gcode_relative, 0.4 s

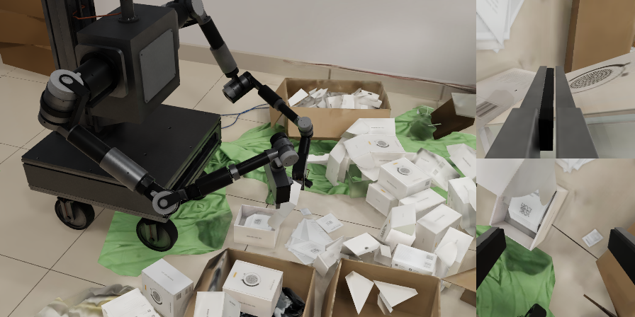R 520 -77 292, -9 29 -95, 53 -80 -29, 62. L 548 104 147, 9 -87 -49, 5 -49 87, 0. Camera 874 -1413 1387, -28 78 -56, 94 34 0

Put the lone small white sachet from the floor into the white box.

T1 G91 G1 X-29.9 Y-27.6 Z-132.1 A-10.6 B-4.6 C22.7 S62.1
